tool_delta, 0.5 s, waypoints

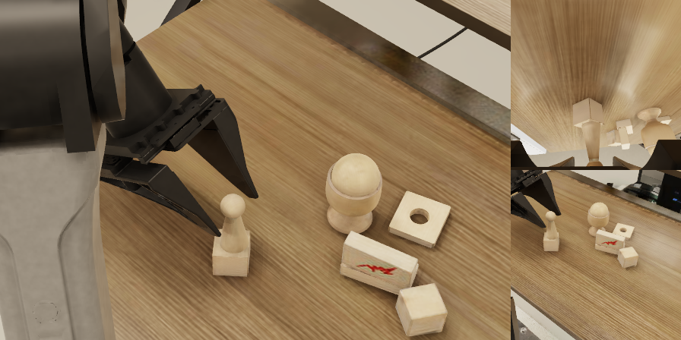R -22 513 395, 48 83 -30, 64 -9 76, 44. Camera 592, 0 77 64, 100 0 0

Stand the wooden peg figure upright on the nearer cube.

R493500472503520500501
